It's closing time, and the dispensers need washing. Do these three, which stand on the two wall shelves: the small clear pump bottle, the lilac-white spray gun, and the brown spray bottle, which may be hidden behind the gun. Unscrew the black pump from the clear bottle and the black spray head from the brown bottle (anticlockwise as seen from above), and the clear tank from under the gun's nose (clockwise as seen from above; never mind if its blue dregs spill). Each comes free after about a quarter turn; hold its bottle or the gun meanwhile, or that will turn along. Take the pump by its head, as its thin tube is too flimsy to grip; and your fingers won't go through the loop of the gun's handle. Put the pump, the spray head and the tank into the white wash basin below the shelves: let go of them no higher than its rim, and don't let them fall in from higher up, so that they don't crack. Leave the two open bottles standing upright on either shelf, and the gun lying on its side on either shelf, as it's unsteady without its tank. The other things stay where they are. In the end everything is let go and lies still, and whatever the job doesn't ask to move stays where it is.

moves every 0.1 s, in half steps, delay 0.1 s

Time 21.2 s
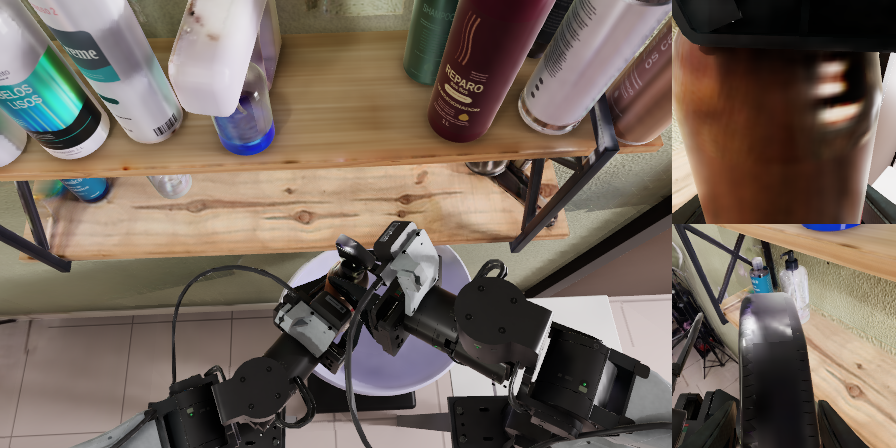C568 R501634290421531553559511580040 L505655290562514577578501438058

R502492500521498487490
R500492498513498494490
R500492498509498497490
R499492496507498497490
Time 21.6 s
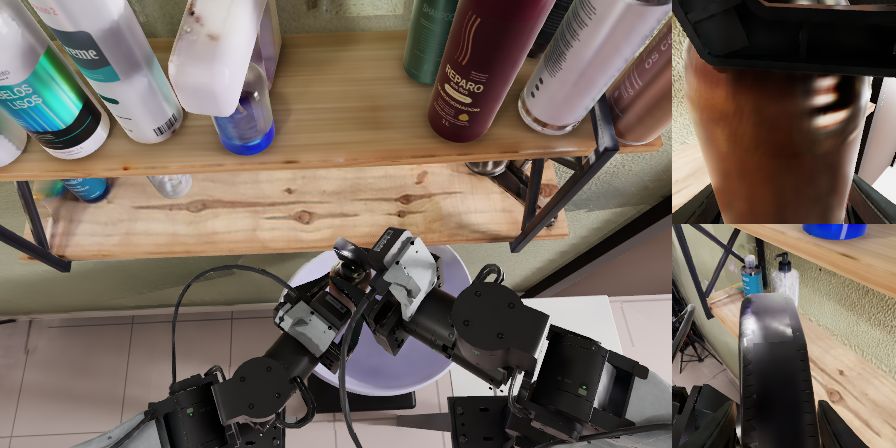C568 R502634291423531556559501581040 L505654290562514577578501438058

R499494496506498499490
R499492496
R500494498
R500494498
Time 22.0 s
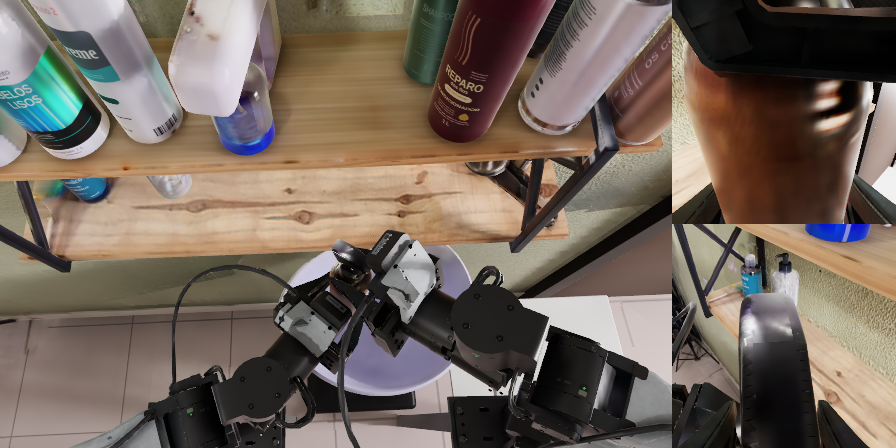C568 R501634290423531556559498581040 L505654290562514577578501438058

R500494498
hold
hold
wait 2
L500500500500500500460
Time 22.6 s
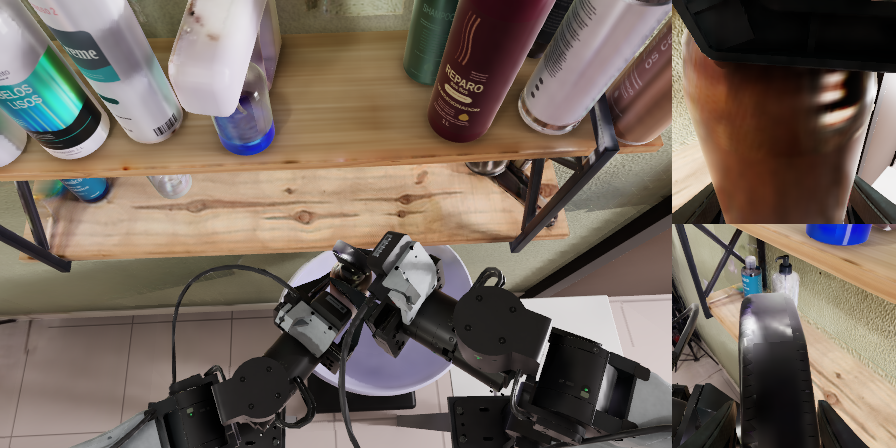C568 R502634290423530556559498581040 L506654290562514577578501437058

L500500500500500498460
L500500500500500500460
L500500500500500500460
L500500500500500498460
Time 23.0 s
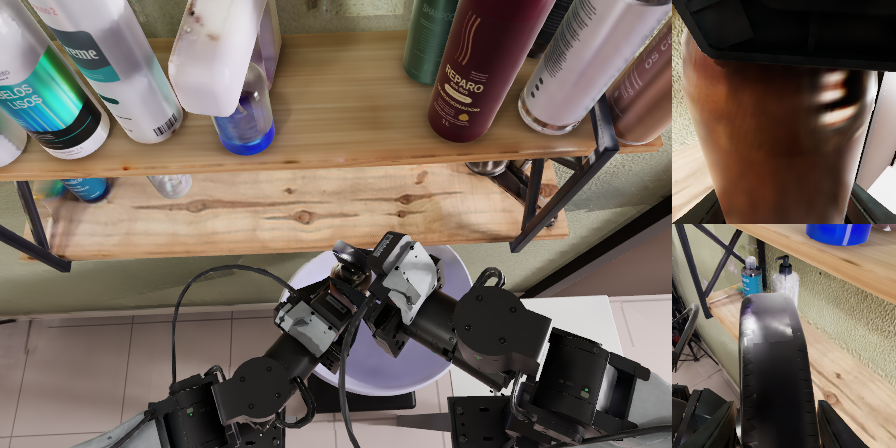C568 R502634290423530556559498581040 L506654290562514577578501437049

R500498500500500500514
R500498500500500500507
R500498500500500500505
R498504502
